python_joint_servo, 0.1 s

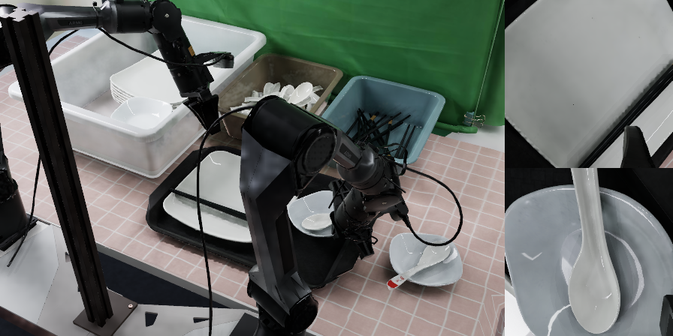R joints -23 84 -31 43 41 -15, 247 -296 49, 31 33 -89, -57 -69 -45, 3. L joints -35 101 -88 -25 67 8, 281 -5 177, -3 -46 -89, -58 -71 39, 38. Camera -494 -523 802, 69 38 -62, 48 -88 -1
right.servo_j([-0.400, 1.460, -0.545, 0.749, 0.709, -0.264])
right.gripper.move(0.003)
left.servo_j([-0.617, 1.769, -1.528, -0.440, 1.167, 0.143])
left.gripper.move(0.038)

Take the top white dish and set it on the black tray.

right.servo_j([-0.413, 1.462, -0.532, 0.756, 0.701, -0.259])
right.gripper.move(0.022)
left.servo_j([-0.612, 1.769, -1.528, -0.438, 1.169, 0.147])
left.gripper.move(0.040)
